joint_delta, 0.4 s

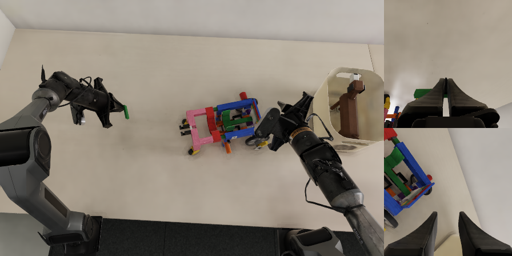R joints 17 66 -38 -23 13 -35, 326 -214 216, 79 14 -60, 60 -38 70, 26. L joints 7 109 -66 -39 52 -74, 370 253 80, 18 -46 -87, 94 33 2, 4. Camera -3 0 878, 37 2 -93, 6 -100 0

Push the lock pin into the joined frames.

R575549509328360367500 L356469495370488392496
